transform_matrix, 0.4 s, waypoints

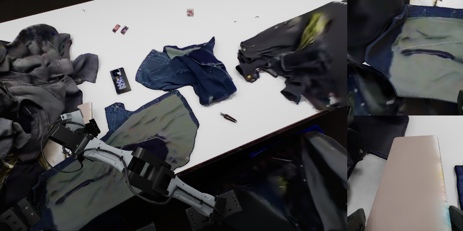R 499 226 88, 79 8 -61, 7 -100 -4, 74. L 189 378 250, 39 13 -91, 35 -94 1, 98. Camera 77 -30 826, 40 -15 -90, -35 -94 0
right matrix: 0.615 0.070 0.786 0.499 0.011 -0.997 0.079 0.226 0.789 -0.040 -0.613 0.088; gripper: 0.074
left matrix: 0.854 0.347 0.387 0.189 0.321 -0.938 0.131 0.378 0.408 0.012 -0.913 0.250; gripper: 0.098

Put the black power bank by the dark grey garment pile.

right matrix: 0.560 0.059 0.826 0.499 -0.056 -0.992 0.109 0.195 0.827 -0.107 -0.552 0.138; gripper: 0.034
left matrix: 0.854 0.347 0.387 0.189 0.321 -0.938 0.131 0.378 0.409 0.012 -0.913 0.250
